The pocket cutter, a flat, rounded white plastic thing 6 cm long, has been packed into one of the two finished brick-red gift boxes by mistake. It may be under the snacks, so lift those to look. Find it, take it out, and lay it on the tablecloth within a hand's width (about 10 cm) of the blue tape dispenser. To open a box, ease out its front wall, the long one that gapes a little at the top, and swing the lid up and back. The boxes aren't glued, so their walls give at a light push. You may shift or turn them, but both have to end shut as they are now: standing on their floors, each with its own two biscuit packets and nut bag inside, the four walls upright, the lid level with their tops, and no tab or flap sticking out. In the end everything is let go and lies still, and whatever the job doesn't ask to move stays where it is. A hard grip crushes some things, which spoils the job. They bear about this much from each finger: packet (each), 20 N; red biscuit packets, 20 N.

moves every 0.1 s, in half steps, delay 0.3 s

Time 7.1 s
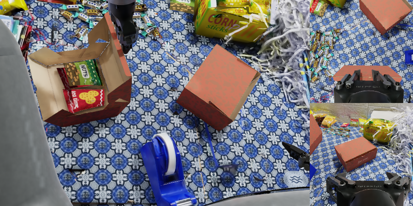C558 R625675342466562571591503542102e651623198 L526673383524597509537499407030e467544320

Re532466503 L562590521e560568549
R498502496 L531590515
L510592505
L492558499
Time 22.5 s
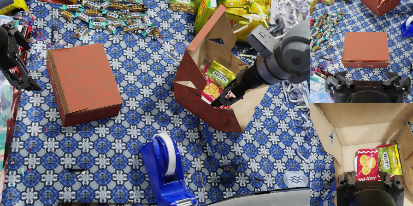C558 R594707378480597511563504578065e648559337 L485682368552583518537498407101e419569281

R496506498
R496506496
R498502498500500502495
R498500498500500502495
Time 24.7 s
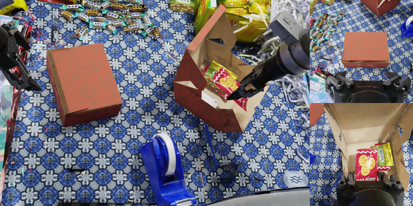C558 R599689374479597510562506578056e655546327 L485682368552583518537498407101e419569281

Re490490503
hold
hold
hold
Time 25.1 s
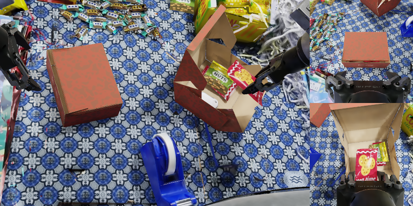C558 R602680372478597510562506578056e658539319 L485682368552583518537498407101e419569281

hold
R504500448
R513502397502500498500
R516506365
R514504365500500500500
R513504367e535484439
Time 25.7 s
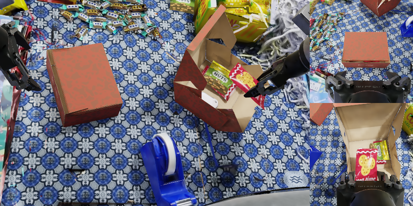C558 R603680367480597512562504578056e660538316 L485682368552583518537498407101e419569281

R512504364500500500500e529486440
R510520386
R502534402500500500500
R496562435
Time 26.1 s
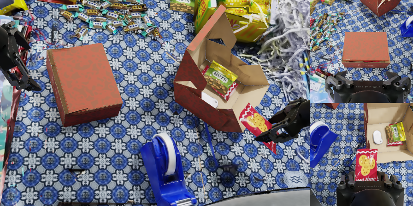C558 R607681341481597513562502578056e668536305 L485682368552583518537498407101e419569281

R486584457
R479608488e525630564
R477622508e508640573
R487586509
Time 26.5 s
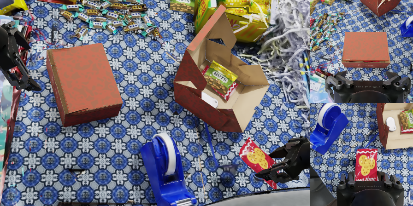C558 R608690325482597515562500578056e673543305 L485682368552583518537498407101e419569281

R496546504
R498518504500500500514
R500510502500500500512
R500506502500500500508
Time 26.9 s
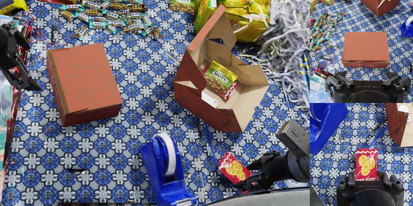C558 R604708326481597514562501578056e674564316 L485682368552583518537498407101e419569281

R502504502
hold
hold
hold
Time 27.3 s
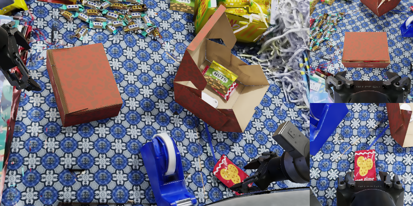C558 R603710326481597513562501578067e674565317 L485682368552583518537498407101e419569281

R511452493
R521404486
R515386487
R515388493
R507408517
R500428542
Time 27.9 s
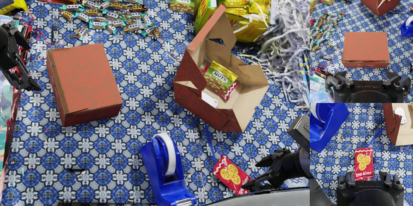C558 R607698324482597513562502579067e677556308 L485682368552583518537498407101e419569281

R490458575502496498495
R481476603502492498495e455474552
R476490616502494500492e439478575
R476498620502494498494
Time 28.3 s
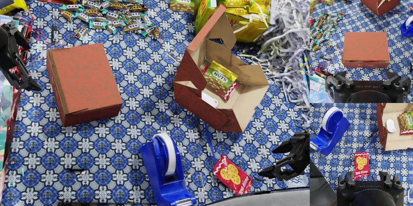C558 R607681328481597512562503579066e676540297 L485682368552583518537498407101e419569281

R475500622502494498492
R473500624502494498494
R474512612502494498493e432504572
R475526600502496500495e430512572
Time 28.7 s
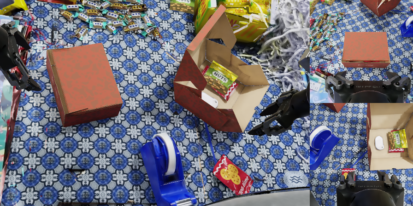C558 R601679350480597511558502581058e665537309 L485682368552583518537498407101e419569281

R478560568500498498495
R480588546
R487574517
R495546508
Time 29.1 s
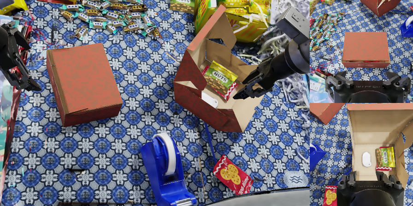C558 R595683371480597512555502584050e653540323 L485682368552583518537498407101e419569281

R497518506
R498506502
hold
hold
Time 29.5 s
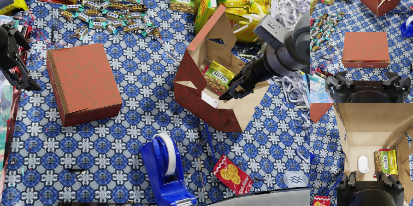C558 R593695375480597511555501584048e647548332 L485682368552583518537498407101e419569281

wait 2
R492524503493496507500
R483548507485494513500
R489562509490498505500
R487562513
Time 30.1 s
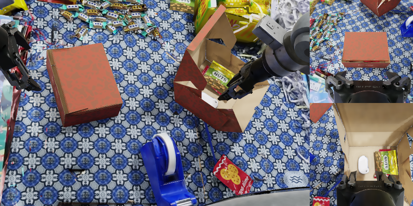C558 R592696375479597510554503584048e647550333 L485682368552583518537498407101e419569281

R486546503
R492532501
R496516504500500502479e504520504
R498508502500500502479e506512501
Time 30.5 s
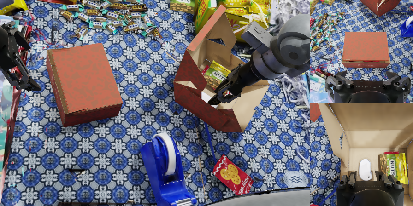C558 R589707376475597504552510585048e643559339 L485682368552583518537498407101e419569281

R502502500500500500486
R502502500500500500494
R502502500500500500494
R502502500500500500494
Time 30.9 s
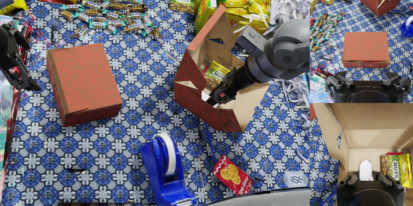C558 R588710377474597504552510585034e643561340 L485682368552583518537498407101e419569281

R516450497498500498504
R529398492
R531372487
R529378466
R518406433
R504428412502500500500
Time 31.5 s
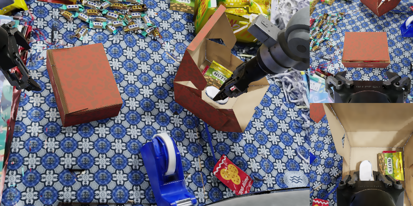C558 R592698376476597503552510585034e647553334 L485682368552583518537498407101e419569281

R484466382502500498500
R467490371504502496500
R462504358502500498500
R460504358502498498500e497490494
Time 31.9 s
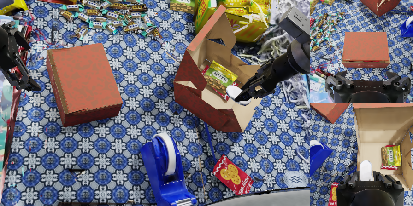C558 R595680363477597506553508585034e656539321 L485682368552583518537498407101e419569281

R464520378502500498500e484508523
R465536397502498496500
R468568429
R466590455
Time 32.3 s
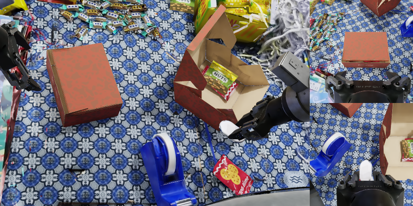C558 R588681339479597511555502584034e657538318 L485682368552583518537498407101e419569281

R473610486e463618581
R473622506e464628569
R483586509
R492544503
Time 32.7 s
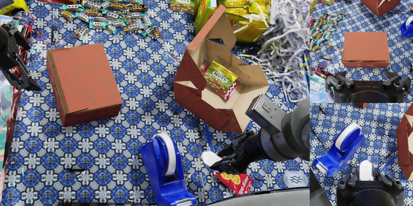C558 R581695328480597512554501584034e650550332 L485682368552583518537498407101e419569281

R494516503500500500514
R498508502500500500514
R498504502500500500510
hold
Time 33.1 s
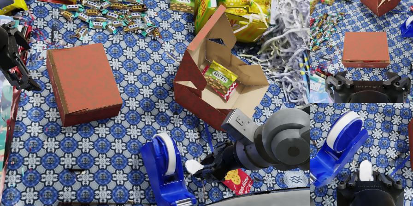C558 R578710329481597511554501584036e645565340 L485682368552583518537498407101e419569281

hold
hold
hold
R517452491500500500508
